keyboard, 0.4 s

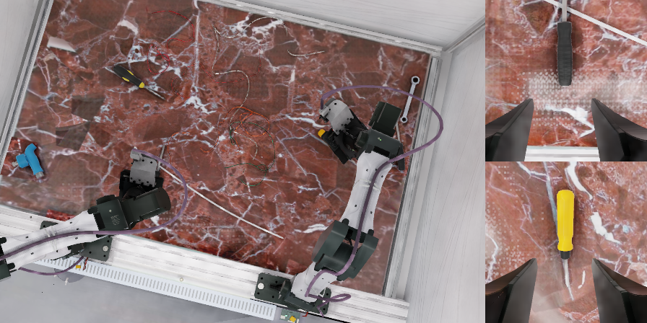R 259 1307 177, -36 87 32, 69 2 73, 51. L -254 1304 39, 9 87 49, 98 2 -22, 50. Camera 1401, 0 100 9, 100 0 0

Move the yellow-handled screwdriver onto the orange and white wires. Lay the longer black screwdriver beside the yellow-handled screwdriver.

R> a9 f34 w10 x1 L> d8 f35 w16 x1
